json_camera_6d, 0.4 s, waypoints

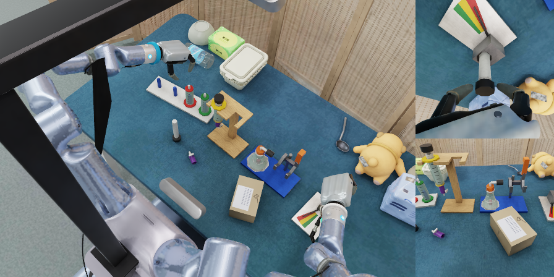R 387 181 1147, 47 46 76, 3 -86 50, 39, tips 3 69 132, 5 130 140, -7 87 84, -25 86 81, -44 91 80. L -86 -223 1338, 19 65 73, 77 -56 30, 44, tips -1 61 137, 1 127 145, 11 83 87, 29 84 82, 48 90 80. Camera 1196, 0 -51 -86
{"right": {"position": [0.387, 0.181, 1.147], "rotation": [-0.883, 0.216, 0.417, 0.027, -0.863, 0.504], "gripper": 0.039, "thumb": [0.003, 0.069, 0.132], "index": [0.005, 0.130, 0.140], "middle": [-0.007, 0.087, 0.084], "ring": [-0.025, 0.086, 0.081], "little": [-0.044, 0.091, 0.080]}, "left": {"position": [-0.086, -0.223, 1.338], "rotation": [-0.610, -0.507, 0.610, 0.769, -0.564, 0.301], "gripper": 0.044, "thumb": [-0.001, 0.061, 0.137], "index": [0.001, 0.127, 0.145], "middle": [0.011, 0.083, 0.087], "ring": [0.029, 0.084, 0.082], "little": [0.048, 0.090, 0.080]}}

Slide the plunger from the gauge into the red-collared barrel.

{"right": {"position": [0.387, 0.181, 1.147], "rotation": [-0.883, 0.216, 0.417, 0.027, -0.864, 0.503], "gripper": 0.046, "thumb": [0.003, 0.070, 0.132], "index": [0.005, 0.130, 0.140], "middle": [-0.007, 0.087, 0.084], "ring": [-0.025, 0.086, 0.081], "little": [-0.044, 0.091, 0.080]}, "left": {"position": [-0.069, -0.181, 1.385], "rotation": [-0.603, -0.517, 0.608, 0.782, -0.534, 0.322], "gripper": 0.052, "thumb": [-0.001, 0.061, 0.137], "index": [0.001, 0.127, 0.145], "middle": [0.011, 0.083, 0.087], "ring": [0.029, 0.084, 0.082], "little": [0.048, 0.090, 0.080]}}
